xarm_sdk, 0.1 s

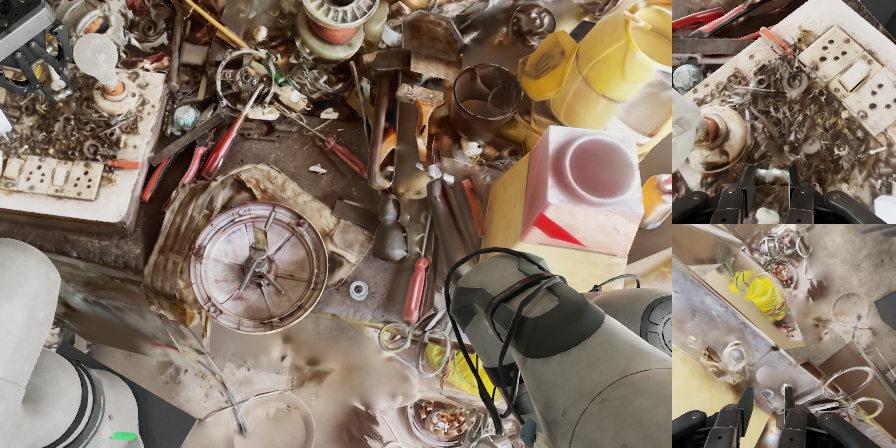R 371 -161 94, 17 22 -96, -84 54 -2, 30. L 392 621 88, -4 -36 -93, -94 33 -9, 31. Camera 46 -60 1013, 35 19 -92, 48 -88 0
right.set_servo_cartesian([370.6, -160.6, 94.5, -178.7, 15.9, -122.1])
right.set_gripper_position(288)
left.set_servo_cartesian([391.6, 620.8, 87.9, -174.6, -20.9, -111.2])
left.set_gripper_position(293)

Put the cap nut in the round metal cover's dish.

right.set_servo_cartesian([381.9, -121.2, 71.5, -180.1, 16.1, -126.6])
right.set_gripper_position(292)
left.set_servo_cartesian([361.6, 593.9, 126.0, -175.8, -21.8, -111.2])
left.set_gripper_position(0)
